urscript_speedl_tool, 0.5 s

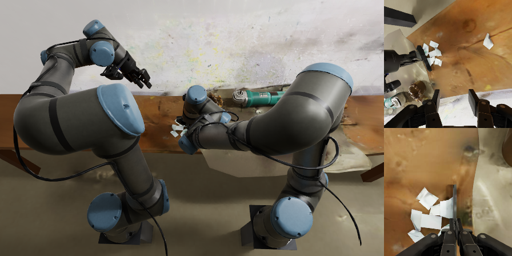R -31 931 587, -11 98 18, 99 12 -2, 5. L -225 749 691, 42 90 -7, -82 41 40, 51. Camera 953, -1 85 53, 100 1 0

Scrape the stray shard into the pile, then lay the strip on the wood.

speedl(in_tool([0.001, 0.001, 0.002, 0.00, 0.00, 0.02]), a=5) # right
rq_move(255) # right
speedl(in_tool([0.000, 0.000, 0.000, 0.00, 0.00, 0.00]), a=5) # left
rq_move(108) # left
